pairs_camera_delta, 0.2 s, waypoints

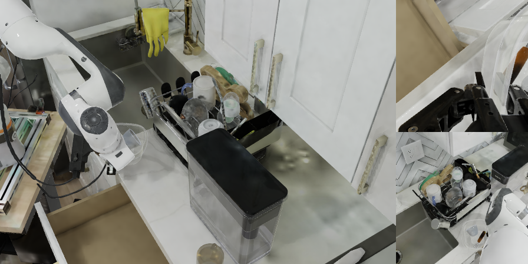R -252 92 1446, 1 36 93, 4 -93 36, 16. Camera 1106, 1 -73 -68

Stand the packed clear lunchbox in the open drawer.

position x=-1 y=+1 z=-2 rotation rx=+0.0 ry=+0.1 rz=+0.1
